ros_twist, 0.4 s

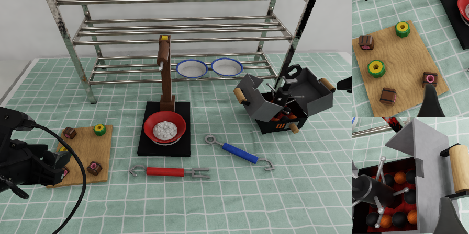R 450 -435 157, 65 32 -69, 8 -93 -36, 31. L 242 253 183, 72 -20 -67, -32 -95 -6, 43. Camera 0 29 528, 69 -2 -72, -3 -100 -1

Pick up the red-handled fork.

right_twist: {linear: {x: -0.105, y: 0.014, z: 0.082}, angular: {x: -0.22, y: 0.18, z: -0.27}}
right_gripper: {position: 0.031}
left_twist: {linear: {x: 0.019, y: -0.050, z: -0.035}, angular: {x: 0.09, y: 0.07, z: -0.42}}
left_gripper: {position: 0.044}
